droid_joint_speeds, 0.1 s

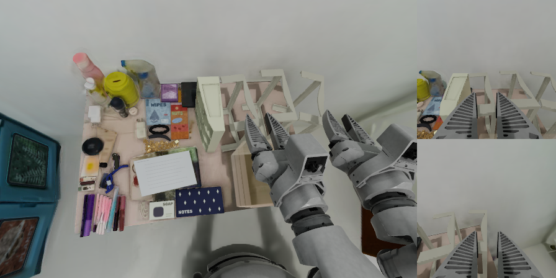R joints -12 15 -11 -88 21 -60 -51, 799 -129 267, 85 -24 -47, -27 -96 0, 42. L joints 14 -7 15 -95 -26 64 39, 799 82 267, 90 3 -44, 4 -100 0, 42. Base. Camera 614 257 677, 32 -11 -94, -7 -99 10

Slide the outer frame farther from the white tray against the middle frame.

[0.00, 0.00, 0.00, 0.00, 0.00, 0.00, 0.00, 0.65, 0.00, 0.00, 0.00, 0.00, 0.00, 0.00, 0.00, 0.65, 0.033, 0.000, 0.00]
